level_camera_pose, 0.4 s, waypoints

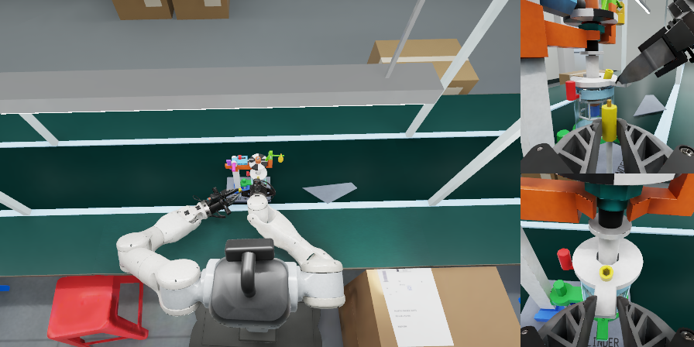R -22 1217 647, -1 58 81, 100 -4 4, 20. L -116 1241 622, 85 6 52, 52 0 -85, 12. Camera 1395, -1 86 50, 100 1 0
R494804412499558581600496504020 L471810405585506552552500415012

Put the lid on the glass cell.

R494804412498558581600498504000 L471810405585506552552500415000
